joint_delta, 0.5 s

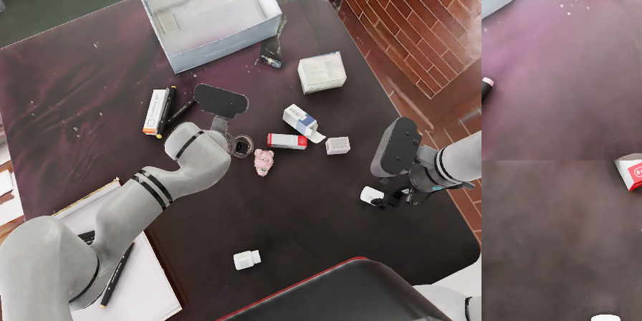R joints -4 63 -109 -127 -114 -79 177, 158 -312 92, 4 10 -99, 64 -76 -5, 49. L joints -74 -117 136 50 126 54 -205, 402 -73 33, 28 -27 -92, -67 -74 1, 8. Camera 156 1 751, 26 -10 -96, -40 -92 -1

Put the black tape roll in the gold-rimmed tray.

R549470523442523435576501 L490567484621494579450492
